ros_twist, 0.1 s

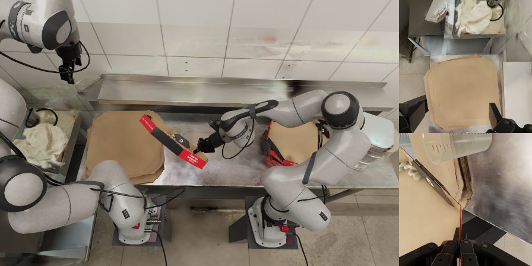R 291 41 182, -27 76 -59, -10 -63 -77, 4. L 410 509 619, 1 26 -97, 100 -3 0, 88. Camera -179 39 1284, 47 -1 -88, 2 -100 2

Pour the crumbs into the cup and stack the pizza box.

right_twist: {linear: {x: 0.000, y: 0.000, z: 0.000}, angular: {x: 0.00, y: 0.00, z: 0.00}}
right_gripper: {position: 0.000}
left_twist: {linear: {x: 0.000, y: 0.000, z: 0.000}, angular: {x: 0.00, y: 0.00, z: 0.00}}
left_gripper: {position: 0.088}
